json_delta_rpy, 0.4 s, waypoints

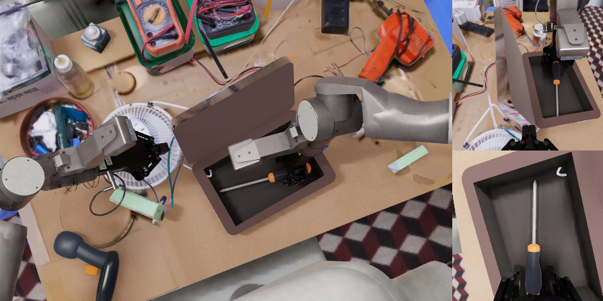R 248 -171 64, -9 23 -97, 98 -17 -13, 37. L 357 28 184, -6 -82 -57, -100 7 0, 0. Camera 139 5 1097, 18 -8 -98, -41 -91 0

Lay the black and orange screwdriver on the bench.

{"right": {"position": {"x": -2.5, "y": 0.0, "z": -37.7}, "rotation": {"roll": -0.1, "pitch": 0.4, "yaw": 0.1}, "grip": 0.55}}
